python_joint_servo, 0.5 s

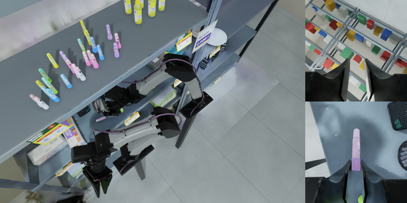R joints 59 114 69 7 -8 -17, 250 219 58, 28 74 -61, 96 -24 15, 15. L joints 68 45 31 -49 -37 75, -60 430 135, -43 56 -71, -10 -81 -58, 26. Camera -228 296 967, 37 -31 -87, -64 -77 0
right.servo_j([1.037, 1.986, 1.204, 0.120, -0.133, -0.292])
right.gripper.move(0.015)
left.servo_j([1.190, 0.783, 0.542, -0.857, -0.650, 1.304])
left.gripper.move(0.026)

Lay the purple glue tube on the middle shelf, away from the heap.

right.servo_j([1.059, 2.100, 1.242, 0.224, -0.168, -0.331])
right.gripper.move(0.000)
